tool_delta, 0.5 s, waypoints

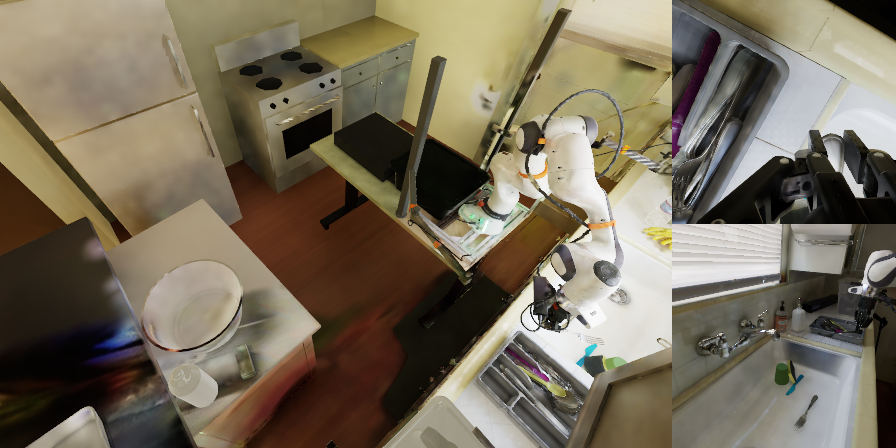R 717 1066 419, 2 100 0, 37 -1 93, 22. Camera 1348, 0 78 62, 100 0 0

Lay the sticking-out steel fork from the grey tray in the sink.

R331604584493490428479
